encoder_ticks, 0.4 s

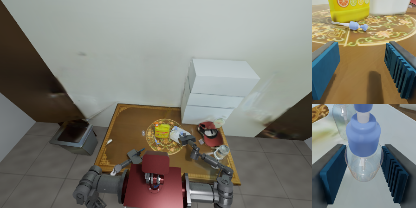R joints 139 -59 11 87 13 -42 -121, 550 -245 61, 72 26 -64, 35 -94 1, 34. L joints -61 -82 118 -112 -60 19 70, 356 121 40, 67 -71 -24, -73 -69 0, 48. Camera -114 -7 1245, 68 4 -73, 8 -100 1
3634,1378,2171,3034,2199,1571,675,34,1350,1116,3391,771,1361,2264,2846,48

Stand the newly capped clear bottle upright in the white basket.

3632,1372,2167,3018,2198,1580,676,28,1350,1116,3391,771,1361,2264,2846,48
